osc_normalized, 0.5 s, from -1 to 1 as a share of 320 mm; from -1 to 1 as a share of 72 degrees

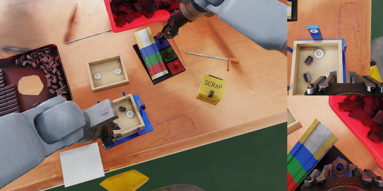R 710 -129 60, 24 35 -91, 83 -55 1, 36. L 381 109 96, 5 -33 -94, -99 -12 -1, 22. Camera 210 80 837, 34 -9 -94, -27 -96 0

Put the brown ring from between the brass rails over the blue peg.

[-0.001, -0.001, -0.089, 0.000, 0.000, 0.000, 1.00, 0.000, 0.000, 0.000, 0.000, 0.000, 0.000, 0.55]
